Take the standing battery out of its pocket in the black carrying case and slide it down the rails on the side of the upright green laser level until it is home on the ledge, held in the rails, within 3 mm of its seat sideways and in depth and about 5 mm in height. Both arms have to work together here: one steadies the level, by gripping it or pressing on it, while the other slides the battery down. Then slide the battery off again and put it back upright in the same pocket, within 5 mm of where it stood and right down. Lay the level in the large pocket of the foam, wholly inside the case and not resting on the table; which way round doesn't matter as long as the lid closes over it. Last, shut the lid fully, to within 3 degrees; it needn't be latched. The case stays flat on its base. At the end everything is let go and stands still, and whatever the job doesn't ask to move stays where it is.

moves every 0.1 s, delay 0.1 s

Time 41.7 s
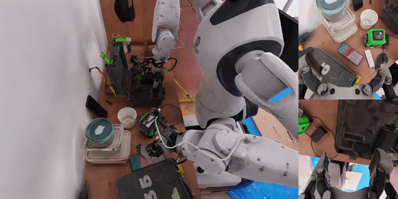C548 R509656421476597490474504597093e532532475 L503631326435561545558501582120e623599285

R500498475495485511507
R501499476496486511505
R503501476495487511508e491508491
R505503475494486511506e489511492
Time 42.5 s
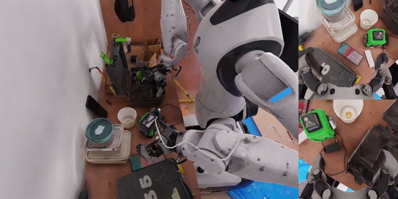C548 R506656403450578461440502580109e527538466 L503631326435561545558501582120e623599285

R518513477490490510505
R519515476489490510500
R520517477489491509505
R518517477490492509500
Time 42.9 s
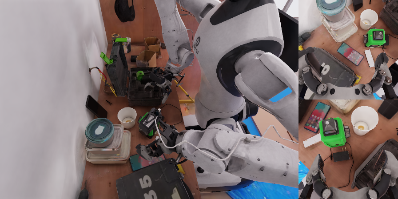C548 R510659393444560443429501571114e519550457 L503631326435561545558501582120e623599285

R515518479490493508505
R512518482490494507500e486551494
R508515488493496505500e489542503
R504514493495499502500
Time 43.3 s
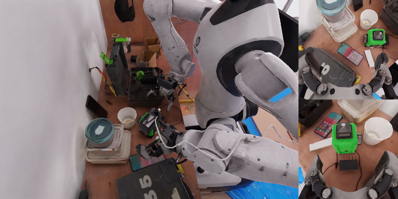C548 R513664385443543430422500563119e514568451 L503631326435561545558501582120e623599285

R501511493495500502500
R501510494496500502500
R502509495496499501500e497521506
R502507495497499500500e497518508
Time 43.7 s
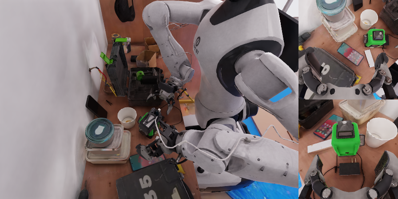C548 R513668383442536427422500562119e512578451 L503631326435561545558501582120e623599285

R500507498498501500500
R501505496497500501500
R501506496497500500500
R501506496497500500500
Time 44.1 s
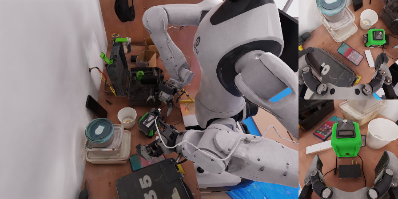C548 R512670382441533426422499562119e511583453 L503631326435561545558501582120e623599285

R502503496
R503501497
R503499497
R503499497
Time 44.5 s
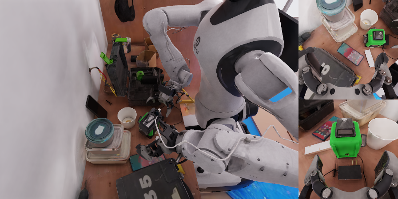C548 R512672382441531426422500562119e511586452 L503631326435561545558501582120e623599285

R503499497
R503499498
R503500498
R502500499
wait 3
R496505493500499500500
R492510488500497500500
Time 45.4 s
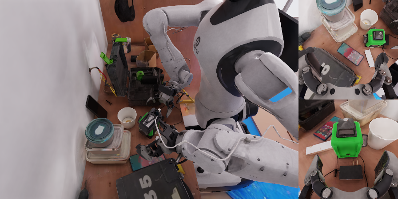C548 R512672381441531425421501562119e511586452 L503631326435561545558501582120e623599285

R489512486500497500500
R488513487500497500500e501507498
R489511487e500508499
R489509489
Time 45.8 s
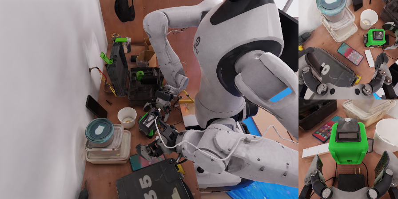C548 R508676375445531422419501558119e512587449 L503631326435561545558501582120e623599285

R494504492
R496502492
R495503492
R495503491
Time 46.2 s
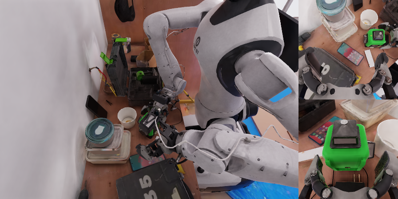C548 R505678372445531423419501558119e512589448 L503631326435561545558501582120e623599285

R497502495
R498501496
R498502495
R498502494
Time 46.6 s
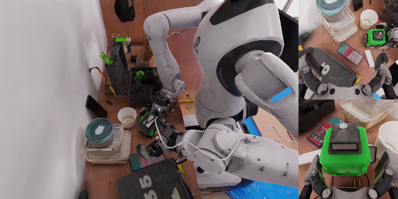C548 R504679370445531423419501558119e513589447 L503631326435561545558501582120e623599285

R498502495
R497502495
R498501496
R499501498500499500476
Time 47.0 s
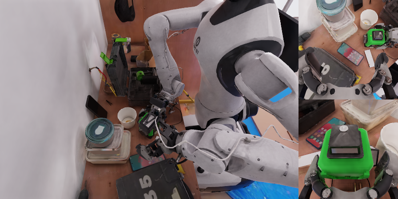C548 R503679368445531423419501558119e513589446 L503631326435561545558501582120e623599285

R500501499500499500476
R499501499501500500483
R499500500501500500483
R500500500500500500483
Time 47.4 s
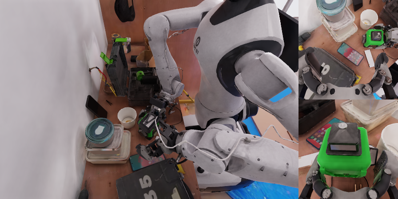C548 R503679368445531422418501558114e513589446 L503631326435561545558501582120e623599285

hold
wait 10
R499486500
R499471500
R500455500
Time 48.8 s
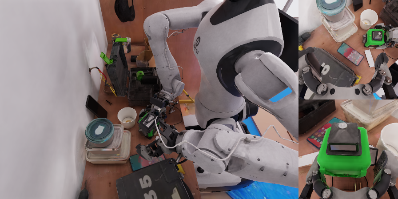C548 R503677368445532423418501558114e513586447 L503631326435561545558501582120e623599285

R501448501
R501450506500501499490
R501452509501502498490
R500464515503505495490
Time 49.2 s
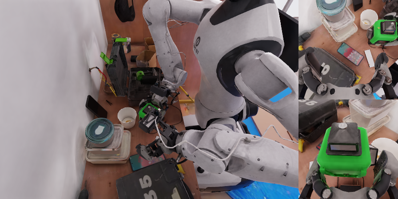C548 R504660371445534424419502559114e513571452 L503631326435561545558501582120e623599285

R498474518504508492490e504472529
R497484522505509490490e504479531
R496488523505510489490
R496491525506511489490
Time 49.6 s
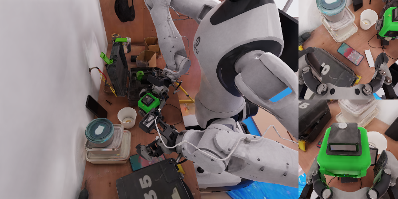C548 R504653380442548434428508569114e514559463 L503631326435561545558501582120e623599285

R496491525506511489490
R496492524506511489490
R496492524506511489490
R497492525506511488490
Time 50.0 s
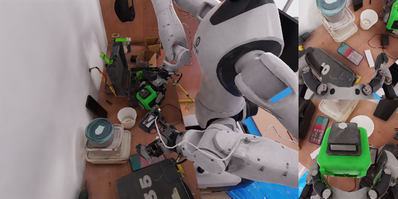C548 R503652392443565450442511581114e518552472 L503631326435561545558501582120e623599285

R497492525506511488490
R497492525505511489490
R497493525506511489490
R498494527506511489490e517478509
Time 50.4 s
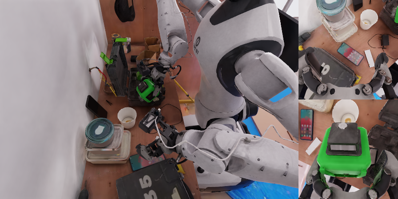C548 R503652403450580467459512590114e522546480 L503631326435561545558501582120e623599285

R498493526506511489490e518477505
R497494528507511489490
R497494528507512489490
R497496527506512489490e515483500
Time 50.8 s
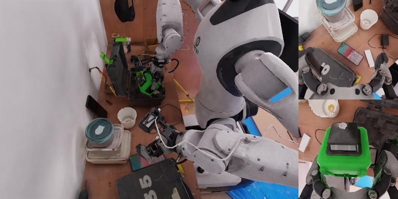C548 R505651415462591483476508597114e528539483 L503631326435561545558501582120e623599285

R497497524506511488490e514482494
R493500522506509488490
R491503518505508487490
R488510512504507485490e494501484
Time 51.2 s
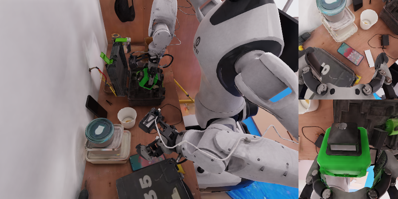C548 R505651425479598496491503600114e531535482 L503631326435561545558501582120e623599285

R485515506502506483490e488506477
R483516503502504486490
R486515501501503489490
R491512499500501491490
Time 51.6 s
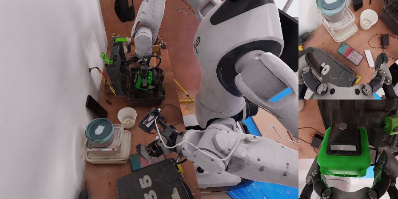C548 R500657427501600499499501600114e527538477 L503631326435561545558501582120e623599285

R494507499500501495490
R496506499500501497490
R498506499500500496490e496504489
R498506500500500496490e496504489
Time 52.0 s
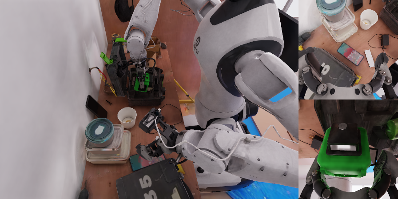C548 R497660427509600499500501600114e523543474 L503631326435561545558501582120e623599285

R497505500501500497490
R498505499
R498505498500500497490
R498504499500500497490
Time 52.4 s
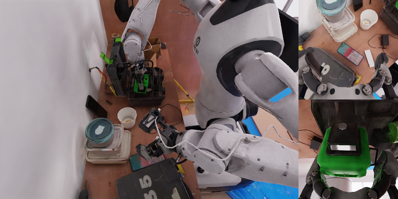C548 R497662427513599500500500600114e522544471 L503631326435561545558501582120e623599285

R498503499
hold
hold
hold
